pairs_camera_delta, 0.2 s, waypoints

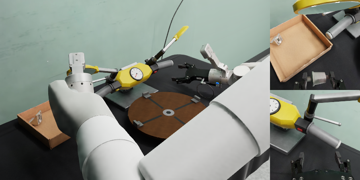R 180 -72 1203, -87 -12 49, 42 -70 57, 70. L -160 81 873, -16 27 95, 97 -12 20, 51. Camera 613, 0 -87 -50

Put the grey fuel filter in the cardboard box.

L: position x=-21 y=+2 z=-1 rotation rx=+0.1 ry=-1.6 rz=-0.9 grip=-40
